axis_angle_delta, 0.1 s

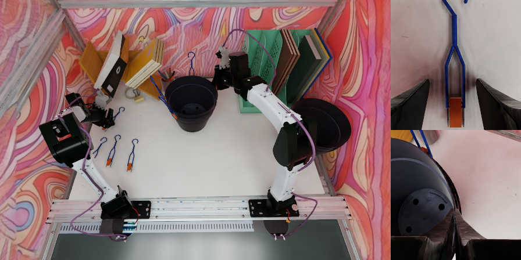R 506 -70 221, 73 49 -48, 46 -87 -19, 1. L 439 471 19, 59 -28 -76, -46 -89 -2, 58. Camera -111 15 849, 50 0 -86, -1 -100 -1

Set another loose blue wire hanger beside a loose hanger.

right position: -0.4 -0.1 -0.9; rotation: -0.27 0.96 0.10 1.5; gripper: 0.0
left position: -0.4 -0.3 -0.8; rotation: -0.26 0.93 0.27 1.9; gripper: 5.8
